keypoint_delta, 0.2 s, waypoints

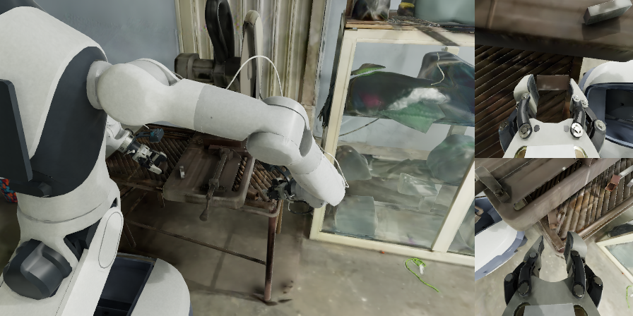R 103 674 827, -53 54 66, 78 0 63, 39. L -301 705 1012, 76 65 -4, -5 -1 -100, 60. Camera 749, 0 55 84, 100 1 0

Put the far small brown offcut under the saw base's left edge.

R500500500497500497504500503 L517510501497500526500499444
